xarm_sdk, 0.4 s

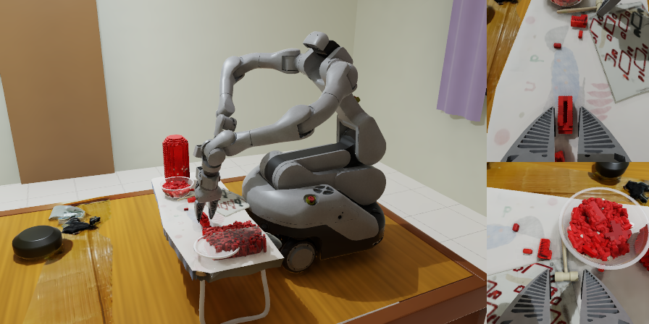R 529 -139 32, 39 3 -92, 9 -100 0, 58. L 582 147 35, 3 -33 -94, -99 -13 1, 44. Camera 958 1697 854, -31 -89 -34, -94 33 0
right.set_servo_cartesian([529.0, -139.0, 32.4, 179.8, -23.1, 5.1])
right.set_gripper_position(412)
left.set_servo_cartesian([582.3, 146.8, 34.9, 179.5, -19.4, -82.4])
left.set_gripper_position(313)

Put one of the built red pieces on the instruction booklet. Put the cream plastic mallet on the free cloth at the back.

right.set_servo_cartesian([528.9, -138.5, 28.4, 179.8, -23.0, 5.1])
right.set_gripper_position(209)
left.set_servo_cartesian([587.1, 146.2, 34.6, 180.1, -19.6, -82.4])
left.set_gripper_position(111)
